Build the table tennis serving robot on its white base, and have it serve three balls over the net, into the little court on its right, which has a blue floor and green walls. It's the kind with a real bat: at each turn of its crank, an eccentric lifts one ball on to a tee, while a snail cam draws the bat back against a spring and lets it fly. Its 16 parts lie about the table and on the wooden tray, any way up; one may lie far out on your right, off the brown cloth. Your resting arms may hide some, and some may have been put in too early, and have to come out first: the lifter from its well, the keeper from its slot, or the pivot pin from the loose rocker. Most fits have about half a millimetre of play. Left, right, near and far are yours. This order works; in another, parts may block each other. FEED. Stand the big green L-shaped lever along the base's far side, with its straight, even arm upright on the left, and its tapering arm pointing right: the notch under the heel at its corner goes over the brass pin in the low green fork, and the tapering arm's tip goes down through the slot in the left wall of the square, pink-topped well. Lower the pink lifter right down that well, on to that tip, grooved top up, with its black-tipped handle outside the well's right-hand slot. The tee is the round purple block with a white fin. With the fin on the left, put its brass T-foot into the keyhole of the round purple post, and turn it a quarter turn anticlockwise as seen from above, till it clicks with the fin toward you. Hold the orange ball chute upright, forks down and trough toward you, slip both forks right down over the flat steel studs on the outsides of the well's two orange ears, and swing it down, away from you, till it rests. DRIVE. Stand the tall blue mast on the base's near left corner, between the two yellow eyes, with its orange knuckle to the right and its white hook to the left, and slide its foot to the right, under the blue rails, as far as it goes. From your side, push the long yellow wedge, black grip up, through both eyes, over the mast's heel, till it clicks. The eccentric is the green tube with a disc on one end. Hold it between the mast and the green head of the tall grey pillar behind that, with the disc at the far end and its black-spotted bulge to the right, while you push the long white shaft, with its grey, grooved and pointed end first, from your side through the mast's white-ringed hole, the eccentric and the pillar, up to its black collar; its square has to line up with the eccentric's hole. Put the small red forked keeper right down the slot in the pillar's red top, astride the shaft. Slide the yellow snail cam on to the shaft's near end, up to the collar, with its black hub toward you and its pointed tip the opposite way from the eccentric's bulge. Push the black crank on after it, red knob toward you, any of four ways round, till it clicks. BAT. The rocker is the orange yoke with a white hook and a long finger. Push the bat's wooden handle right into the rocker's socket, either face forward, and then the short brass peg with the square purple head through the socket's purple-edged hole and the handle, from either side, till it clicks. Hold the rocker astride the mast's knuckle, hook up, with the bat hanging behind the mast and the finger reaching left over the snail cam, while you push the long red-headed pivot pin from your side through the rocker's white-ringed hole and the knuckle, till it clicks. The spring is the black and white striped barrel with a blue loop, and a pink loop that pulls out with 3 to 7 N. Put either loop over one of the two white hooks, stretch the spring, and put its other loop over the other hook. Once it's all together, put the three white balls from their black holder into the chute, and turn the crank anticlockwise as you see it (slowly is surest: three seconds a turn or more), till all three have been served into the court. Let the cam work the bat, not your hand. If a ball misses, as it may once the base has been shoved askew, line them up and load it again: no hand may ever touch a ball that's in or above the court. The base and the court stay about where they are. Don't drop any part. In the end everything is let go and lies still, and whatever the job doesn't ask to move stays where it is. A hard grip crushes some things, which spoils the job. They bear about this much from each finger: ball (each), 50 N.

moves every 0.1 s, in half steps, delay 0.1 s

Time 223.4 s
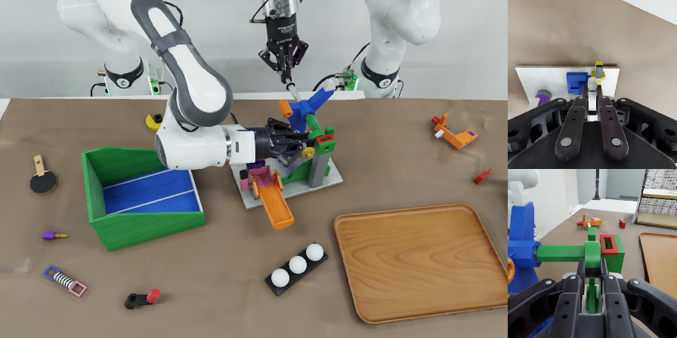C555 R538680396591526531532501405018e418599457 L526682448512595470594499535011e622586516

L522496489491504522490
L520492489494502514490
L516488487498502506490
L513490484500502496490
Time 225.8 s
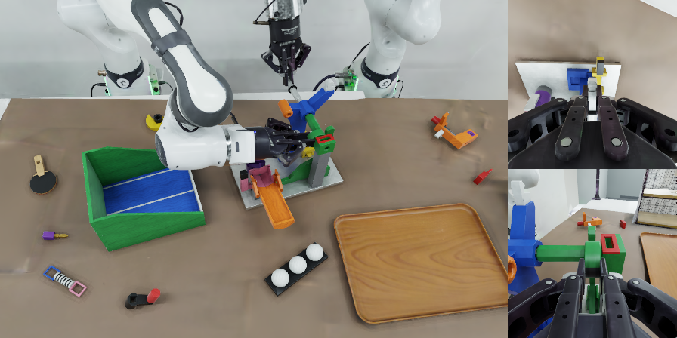C555 R538681397591526531532501405018e418599457 L527682446512595470594499535011e622586517

L508500494
L506498498
L506498502
L504498504
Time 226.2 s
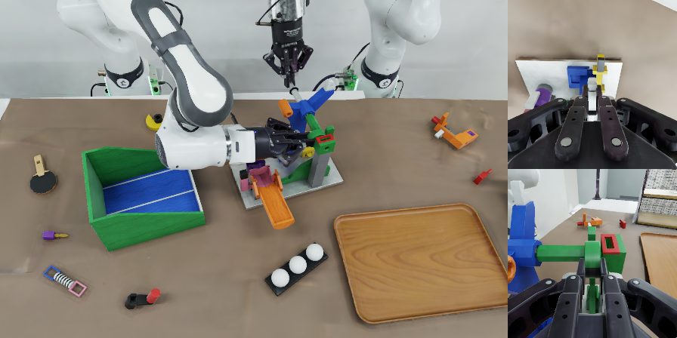C555 R538681397591526531532501405018e418599457 L528682444511594469594500534011e623586517

L502498506
L500498506
L500498506
L500498504
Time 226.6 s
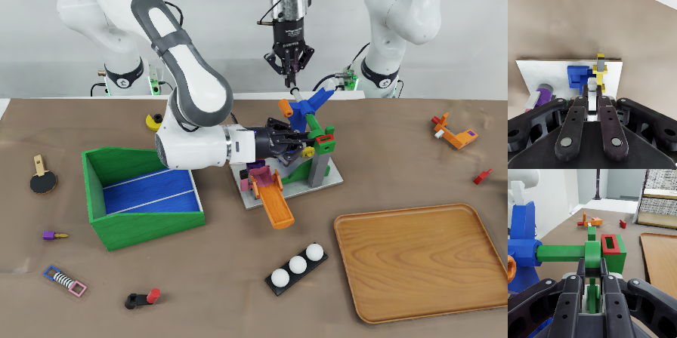C555 R538681397591526531532501405018e418599457 L528682444510594469594501533011e624586517

L500498504
R500498498500498500514 L500498504
R500498498500498500513 L500498504
R500498498500498500513 L500498504
R500498498500500500506 L500500504
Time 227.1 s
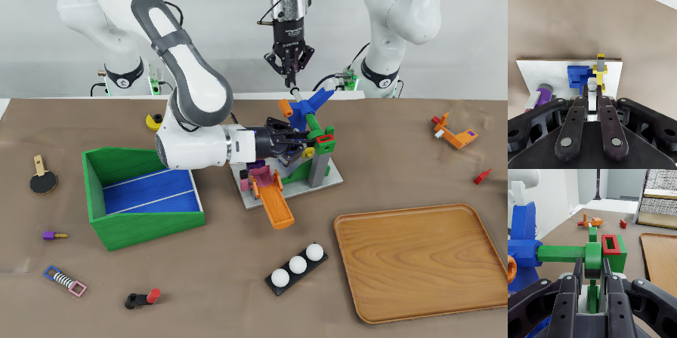C555 R538681397591526532533501405031e418599457 L528682444510594469594501533011e624586518

R500500496 L500500504
R500500496 L498500504
R500500496 L498500504
R500500496 L498500504
R500500496
R500500496
R500500496
R500500496
hold
L500500494
L502500488
L502502486
L505502480
L507502474
L507502472
